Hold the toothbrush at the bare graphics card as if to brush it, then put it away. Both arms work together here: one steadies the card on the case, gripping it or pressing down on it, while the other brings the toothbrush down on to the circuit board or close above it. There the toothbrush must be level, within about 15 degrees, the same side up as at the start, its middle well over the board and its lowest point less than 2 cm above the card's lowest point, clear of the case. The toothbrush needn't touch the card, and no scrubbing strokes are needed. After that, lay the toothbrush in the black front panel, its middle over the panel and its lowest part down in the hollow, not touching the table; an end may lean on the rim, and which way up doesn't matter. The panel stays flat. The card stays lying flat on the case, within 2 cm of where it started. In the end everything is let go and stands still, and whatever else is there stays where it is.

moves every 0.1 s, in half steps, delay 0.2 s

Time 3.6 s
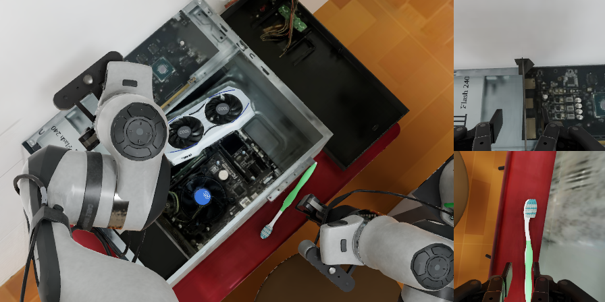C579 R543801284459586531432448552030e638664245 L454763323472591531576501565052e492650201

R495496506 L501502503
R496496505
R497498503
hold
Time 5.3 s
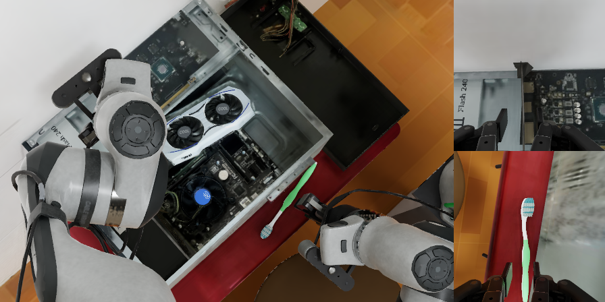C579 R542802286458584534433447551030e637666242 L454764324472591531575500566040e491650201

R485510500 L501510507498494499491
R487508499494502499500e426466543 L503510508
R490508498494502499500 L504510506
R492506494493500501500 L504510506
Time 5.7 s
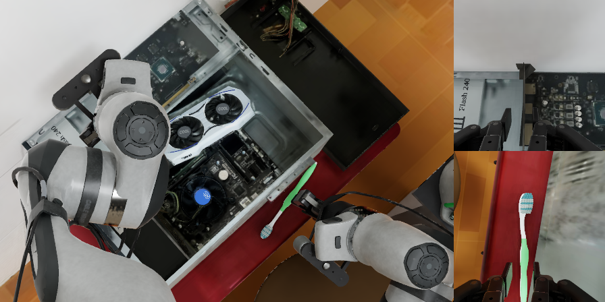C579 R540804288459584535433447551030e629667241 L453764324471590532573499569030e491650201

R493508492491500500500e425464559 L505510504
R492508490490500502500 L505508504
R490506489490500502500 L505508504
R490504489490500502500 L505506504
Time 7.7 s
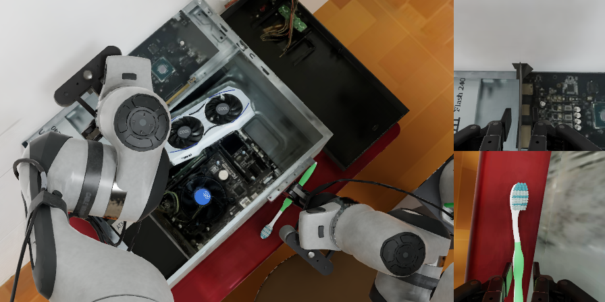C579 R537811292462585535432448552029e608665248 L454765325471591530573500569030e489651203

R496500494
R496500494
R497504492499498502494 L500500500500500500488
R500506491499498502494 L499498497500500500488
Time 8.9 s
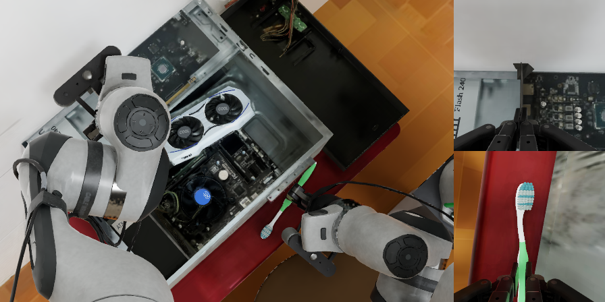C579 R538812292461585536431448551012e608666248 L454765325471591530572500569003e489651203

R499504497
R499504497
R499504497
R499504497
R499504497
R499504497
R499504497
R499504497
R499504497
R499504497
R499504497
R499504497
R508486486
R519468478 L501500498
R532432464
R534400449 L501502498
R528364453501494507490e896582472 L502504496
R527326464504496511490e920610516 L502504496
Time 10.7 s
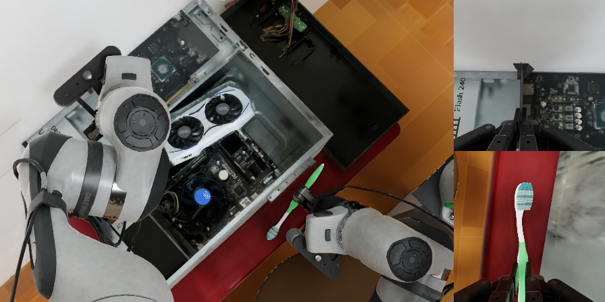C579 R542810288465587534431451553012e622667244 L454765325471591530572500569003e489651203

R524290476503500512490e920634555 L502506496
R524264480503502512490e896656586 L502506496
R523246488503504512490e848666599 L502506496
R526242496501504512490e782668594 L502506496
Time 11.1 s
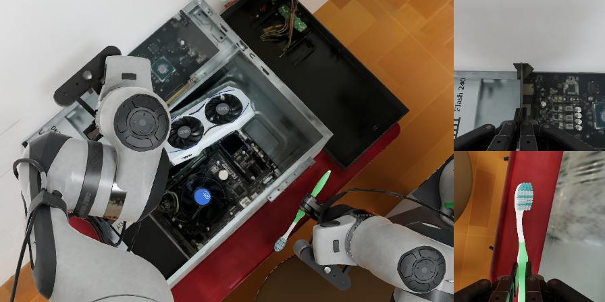C579 R543797284465587534428452550012e655675241 L454765325471591530572500569003e489651203

R512262532501504512490e686638560 L502506496
R497296571502504510490e587596515 L502506496
R469366622506504505490 L502506496
R446428653508504497490 L502506496
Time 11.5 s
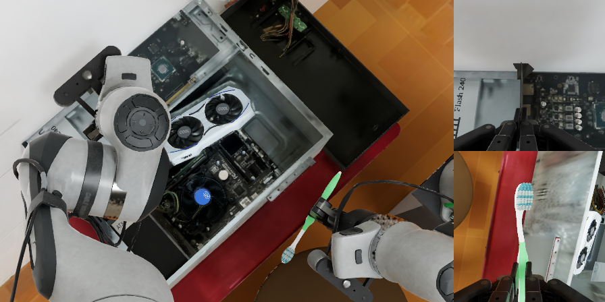C579 R543763280458585531431448550012e684689248 L454765325471591530572500569003e489651203

R431478668507502490490 L502506496
R420502668503502488490 L502506496
R416520657498500486490 L501506498
R415530646493496486490 L501506498
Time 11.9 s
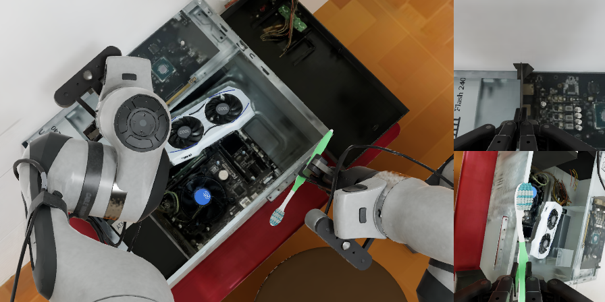C579 R534750300455581537434442547012e677689243 L454765325471591530573500569003e489651203

R410534637491494487490 L501506498
R407534634490494489490 L501506498
R402534631490494489490 L501506498
R396534629491494491490 L500506500
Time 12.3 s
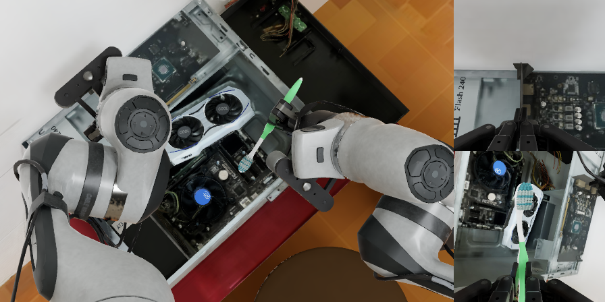C579 R521750320456582538432443545012e651671242 L454765325471591530573500569003e489651203

R390534624490496493490 L500506500
R381536618492496494490 L500506500
R376536609491496496490 L500506500
R372532605490496498490 L500506500
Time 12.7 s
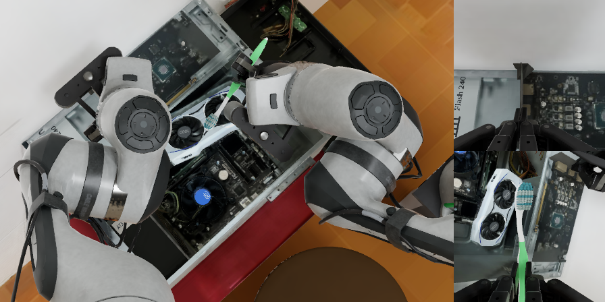C579 R507751338458583537430445545012e626658256 L454766325471591530573500569003e489651203

R384544586489500500490 L500506500
R417536557489500504490 L500506500
R435538543491502505490e440490613 L500506500
R456528529493502506490 L500506500
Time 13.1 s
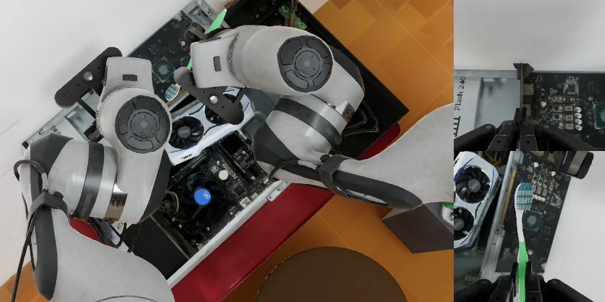C579 R490756351460585536427448544012e607654271 L454766325471591530573500569003e489651203

R467534520493502506490 L500506500
R473536516495502506490 L500506500
R482530516495502506490 L500506500
R489522515497502507490 L500506500
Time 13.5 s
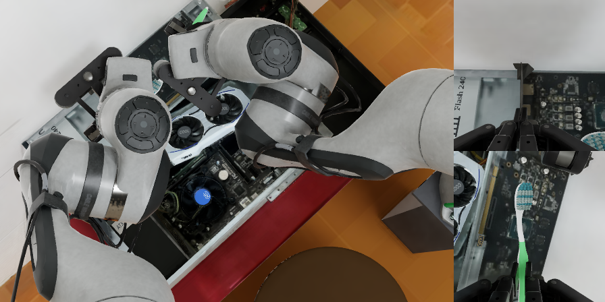C579 R484763353461585534426449544012e599654280 L454766325471591530572500569003e489651203

R494506517497504507490 L500506500
R494492517499504508490 L500506500
R498488514498504505490 L500506500
R501488513498504505490 L500506500
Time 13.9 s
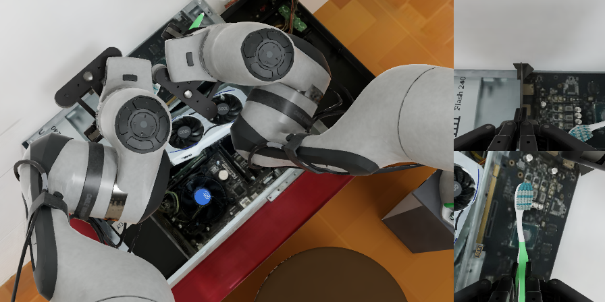C579 R483768353460586533426449544012e595655283 L454766325471591530572500569003e489651203

R501488513498504505490 L500506500
R501488513498504505490 L500506500
R501488513498504505490 L500506500
R499488508 L500506500
R498490504 L500506500
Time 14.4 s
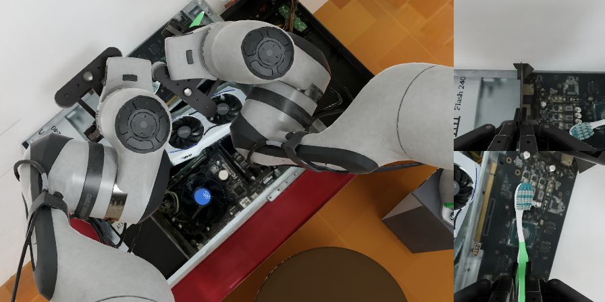C579 R483767354460585534428448546012e595655283 L454766325471591530572500569003e489651203

R499494497 L500506500
R500496496 L500506500
L498506499
L500506500
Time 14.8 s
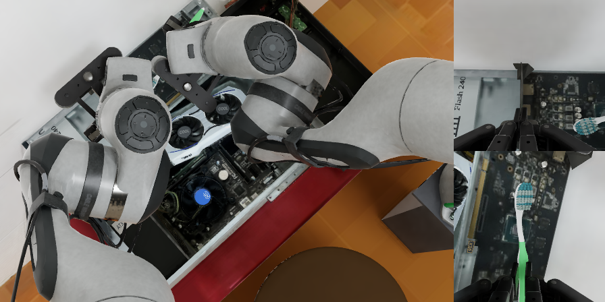C579 R483766355459585533429447547012e596655284 L454766325471591530572500569003e489651203

R503504499 L500506500
R504504502 L500506500
R504504502 L500506500
R504504502 L500506500
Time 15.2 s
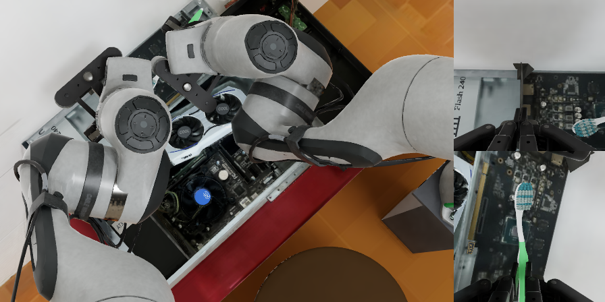C579 R483766354459585533429447546012e596654285 L454766325471591530572500569003e489651203

R502504501 L500506500
L500506500
L500506500
L500506500
L500506500
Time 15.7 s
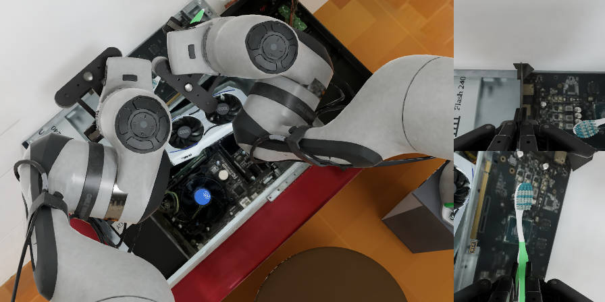C579 R483766354459585533428448546012e597654284 L454766325471591530572500569003e489651203

R504478500 L500506500
R512456499 L498506499
R532438497499508497490 L500506500
R538444489495512496490 L500506500
R557438480492522494490 L498506499
R573458478489536491490 L500504500500500500532
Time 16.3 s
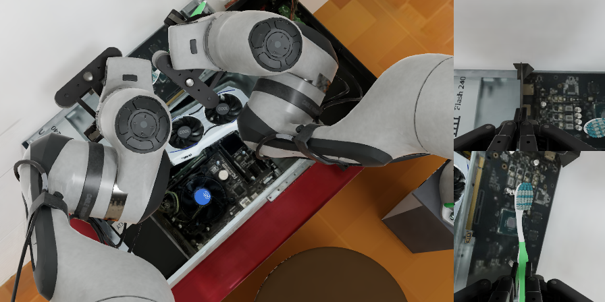C579 R485759356460584535430447547012e601653282 L454766325471591530572500569003e489651203

R591468484488548488490 L500502500500500500532
R599478490489558486490 L500502500500500500531
R603482491491564485490 L497492507500500500519
R603484490493566486490 L499462506502500501507
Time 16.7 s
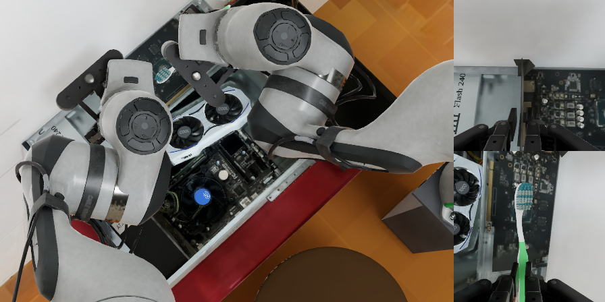C579 R496756353471590533438456565012e607652276 L455768323472592529572501569028e489651203

R602484487492566488490 L506440501
R601484486489566491490 L516406483
R600484483487564494490 L525380463
R599486481484564497490 L527374431
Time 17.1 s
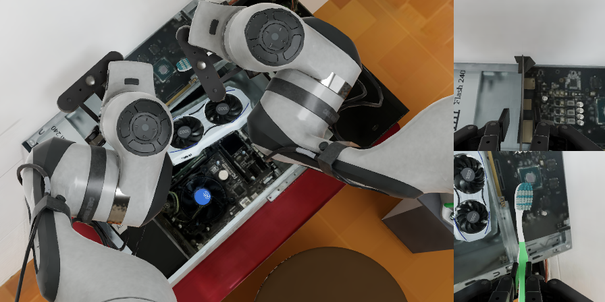C579 R510756353490593535459464584012e609655266 L456765323473592530571498570035e493650200

R596488477483562499490e521522444 L527376407499504506500
R596490473482562501490e522520451 L521398404499504506500
R593492469479562504490 L514416410
R592492467478562505490 L508444438
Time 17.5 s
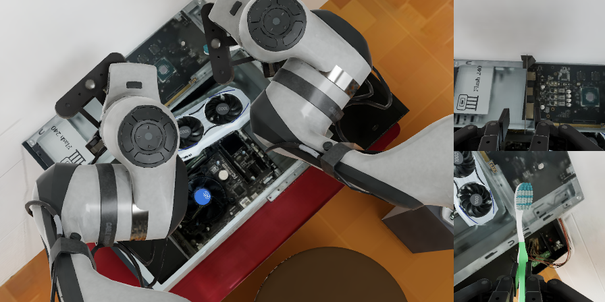C579 R525756353504595529488471595012e610657260 L460750314472591530571499570035e505647189

R592492467479562508490 L507464466
R590494466479562508490 L505480489497506497500
R587494462480562511490 L506486501497506497500
R585502462481562513490 L506488507498506495500
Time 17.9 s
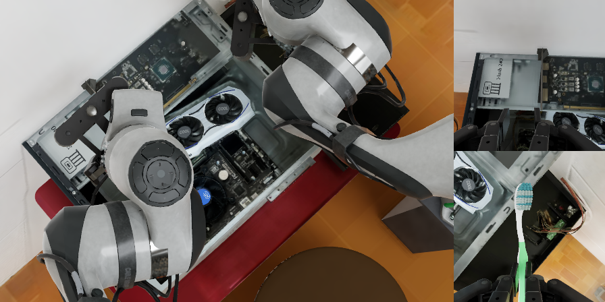C579 R539757352511598517520481596012e611658257 L460744306469590530571501571035e514647179

R584510459482560516490 L507486508498506495500
R585532457482560516490 L505486509497506497500
R585552453483558519490 L503484508
R568582452486548516490 L502486510
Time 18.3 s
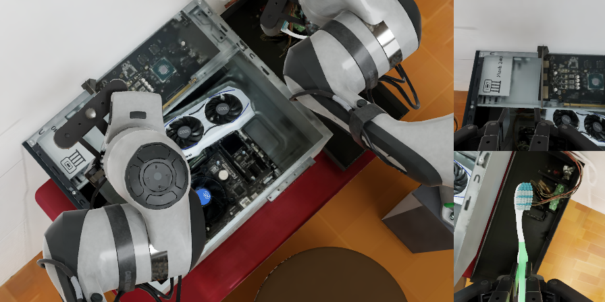C579 R553760351512599505550489586012e612660254 L460744305471591530571500570035e514647178

R552604453491536516490 L501492507
R528620458496520514490
R509630460500510511490e498480534
R496628461498504510490e489468563 L500506500
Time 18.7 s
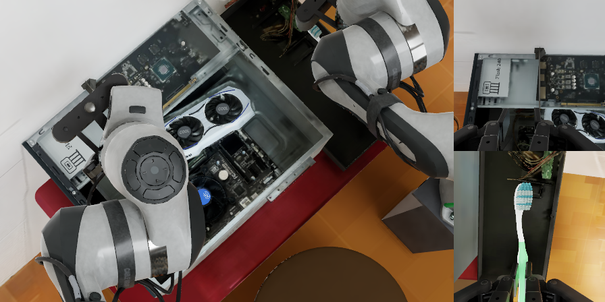C579 R564774347508600498568496573012e612660253 L461742306471591530572500569035e514647178

R487624461493502510490 L500506500
R481608465491500511490 L500506500
R477594472489502510490 L500506500
R477580479489502510490 L500506500
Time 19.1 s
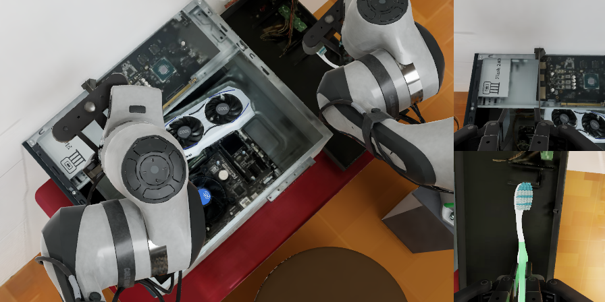C579 R567793344509600502568493573012e610658260 L461742306471591530572500569035e514647178

R476572480489504510490 L500506500
R478558481490504508490 L500506500
R481546483491504509490 L500506500
R485534484493502506490 L499504502
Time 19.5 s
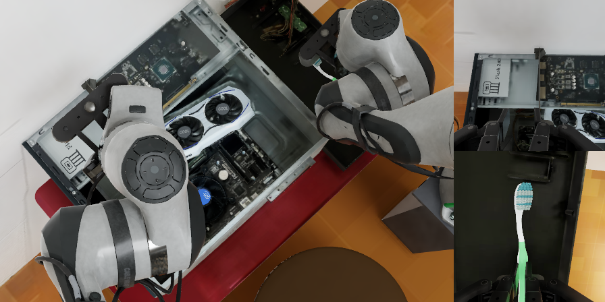C579 R566804344507600500569495572012e605653274 L461742306471591530572500569035e514647178

R486528487494500504490
R490520489
R489510491
R489502491e499500506
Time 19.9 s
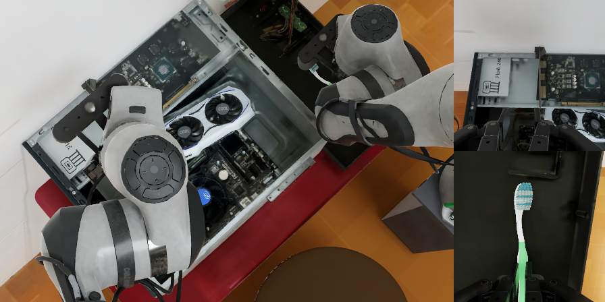C579 R565809343505600498569497572012e603652284 L461743306472591529572500569035e514647179

R488500492
R488498492
R488498492
R490498493
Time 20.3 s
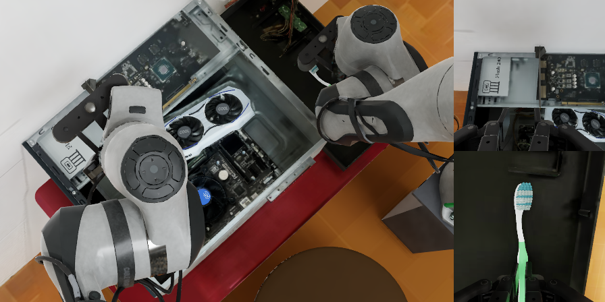C579 R565809342505600498569498572012e602652286 L461743306472591529572500569035e514647179

R494500495
R496500494
R499500493
R498500495
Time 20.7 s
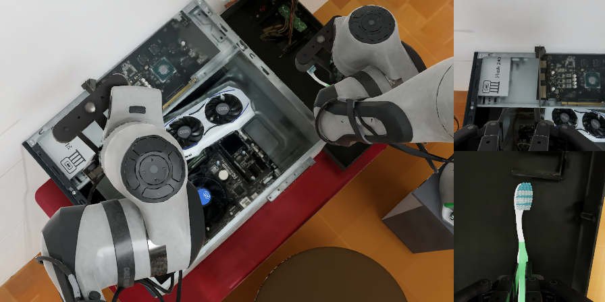C579 R564809342505600498569498572012e602652286 L461743306472591529572500569035e514647179

hold
hold
hold
hold
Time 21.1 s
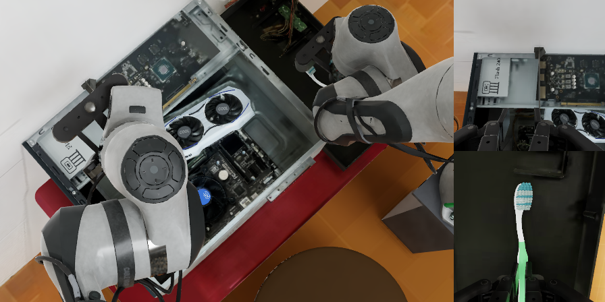C579 R564809342505600497570499571012e602652286 L461743306472591530573500569035e514647179

hold
R502506501
R502512501
R502510501502500501520
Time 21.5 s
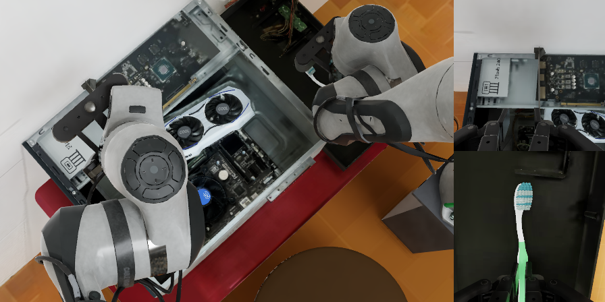C579 R564809341504600496569500572012e602652286 L461743306472591530573500569035e514647179

R499506506501500503520
R499500508503500503520
R497498507501500503512e500500500
R497478507
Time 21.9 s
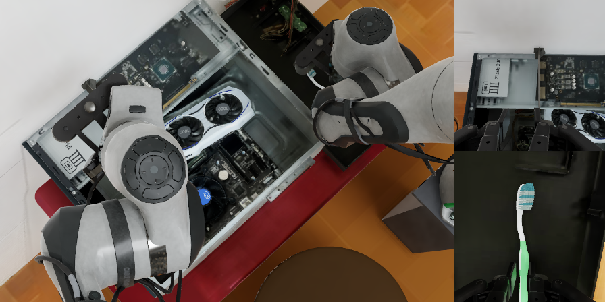C579 R564810341505600496569499572032e602652286 L461743307472591530573500569035e514647179

R499458506
R506424505
R514400504
R524380511511498496500
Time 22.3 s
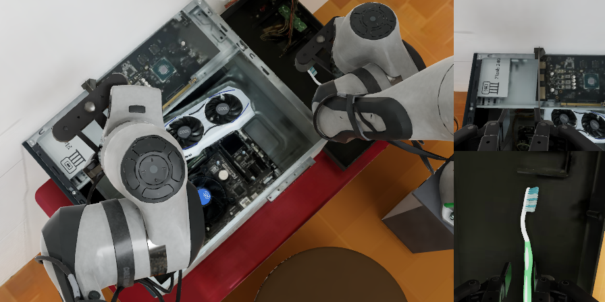C579 R563807340503600492570504572032e605652282 L461743307472591530572500569035e514647179

R529364518515498496500
R531374518517498497500
R532392517517500497500
R529428513512500497500
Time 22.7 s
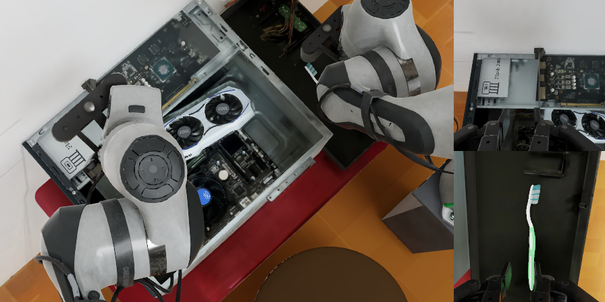C579 R564791340503600491569505572032e612655265 L460743307472591530572500569035e514647179

R528460510509500495500
R526482510506502496500
R525494507
R524496506
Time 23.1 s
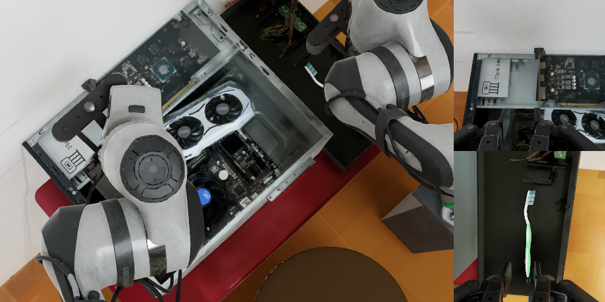C579 R565783341503600496569501573032e616660252 L460743307472591530572500569035e514647179

R524496506
R522494505
R518494504
R514494504
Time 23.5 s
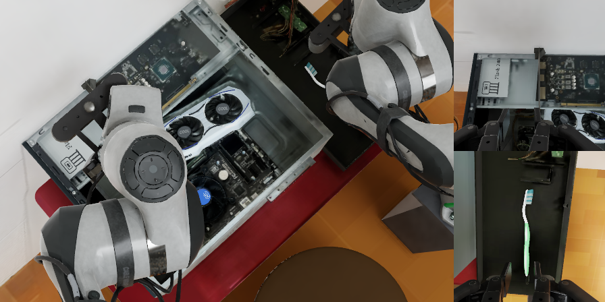C579 R566783341502600495570502572032e616660252 L460743307472591530572500569035e514647179

R510496502
R505498502
hold
hold
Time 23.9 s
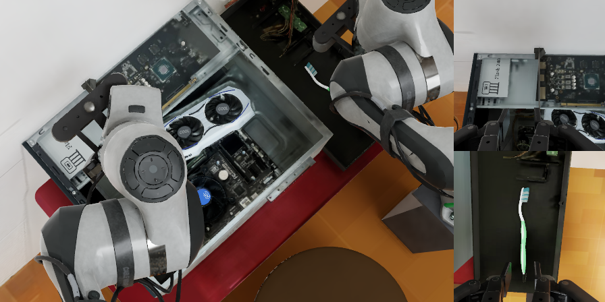C579 R568783341503600497570500572032e617661250 L460743307472591530572500569035e514647179

hold
hold
hold
hold
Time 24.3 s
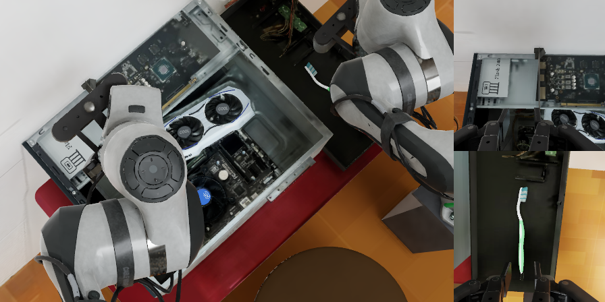C579 R568782342504600498569499572032e617662249 L460743307472591530572500569035e514647179

hold
hold
hold
hold
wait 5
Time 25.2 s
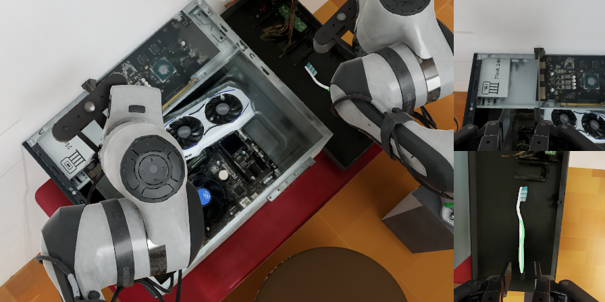C579 R568783341504600497569499572032e617661250 L461743307472591530572500569035e514647179

done
